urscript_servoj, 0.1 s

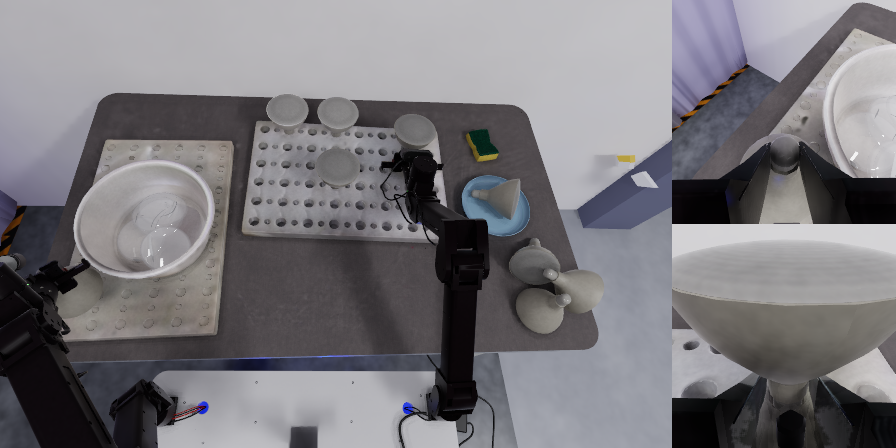R joints 2 145 97 34 3 0, 678 -291 48, 97 -2 -26, -2 -100 0, 33. L joints 42 55 51 -36 4 2, 234 493 209, 61 45 -65, 60 -80 1, 23. Camera 2 -2 925, 44 -7 -90, -2 -100 7
servoj([0.0413, 2.5308, 1.6989, 0.5985, 0.0588, -0.0019]) # right
rq_move(163) # right
servoj([0.7322, 0.9620, 0.8830, -0.6242, 0.0749, 0.0430]) # left
rq_move(190) # left

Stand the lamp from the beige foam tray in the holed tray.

servoj([0.0402, 2.5291, 1.6946, 0.6057, 0.0582, -0.0035]) # right
rq_move(106) # right
servoj([0.7649, 0.9265, 0.9194, -0.6964, 0.0981, 0.0624]) # left
rq_move(255) # left
